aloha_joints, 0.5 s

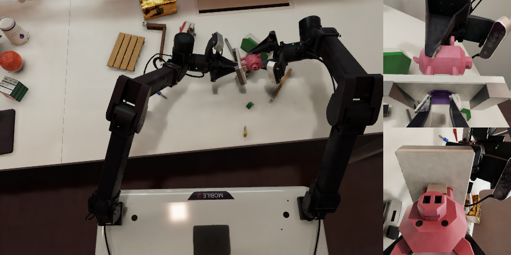R joints -1 127 101 -49 -63 -148, 469 -158 116, 12 88 -45, 36 39 85, 48. L joints -26 140 98 23 66 -3, 450 -94 100, -6 -99 -12, -92 1 39, 21. Camera -36 55 902, 33 0 -95, -3 -100 -1
[-0.457, 2.450, 1.718, 0.405, 1.152, -0.054, 0.24, -0.015, 2.217, 1.762, -0.862, -1.098, -2.575, 0.55]

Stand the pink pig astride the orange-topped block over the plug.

[-0.480, 2.374, 1.586, 0.487, 1.002, 0.168, 0.00, -0.008, 2.217, 1.760, -0.857, -1.092, -2.572, 0.06]
